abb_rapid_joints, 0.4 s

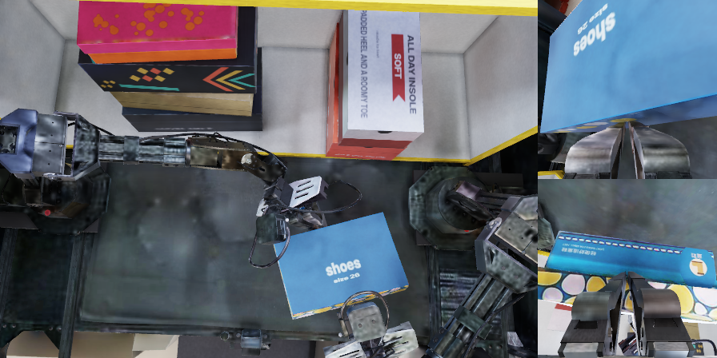R joints 55 15 -9 -28 109 121, -226 -193 213, 60 12 -79, -32 94 -10, 0. L joints 5 22 -5 -57 39 128, -73 -132 192, -50 -66 -56, -22 72 -66, 0. Camera -147 -29 989, 20 1 -98, 4 -100 0
T_ROB_R: MoveAbsJ [54.7,14.7,-8.8,-28.3,109.1,121.3], vmax, fine, tool0;
T_ROB_R: g_MoveTo 0.0;
T_ROB_L: MoveAbsJ [4.5,22.5,-5.2,-57.4,39.2,127.6], vmax, fine, tool0;
T_ROB_L: g_MoveTo 0.0;

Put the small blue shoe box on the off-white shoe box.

T_ROB_R: MoveAbsJ [48.7,4.1,-6.5,-36.2,110.5,105.2], vmax, fine, tool0;
T_ROB_L: MoveAbsJ [4.2,10.6,-2.7,-51.2,39.4,114.3], vmax, fine, tool0;
